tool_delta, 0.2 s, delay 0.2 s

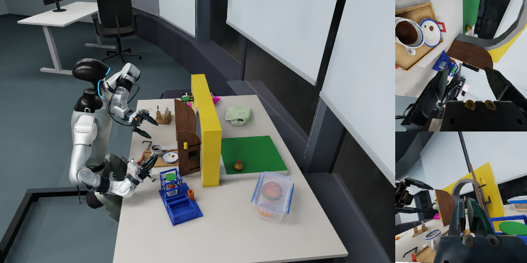R -172 740 892, 66 -54 52, 72 26 -64, 4. L -195 702 1025, 83 44 -34, 47 -88 1, 67. Camera 909, 0 57 82, 100 0 0

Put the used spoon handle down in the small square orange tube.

R528555496497477490496 L507490501511507474501
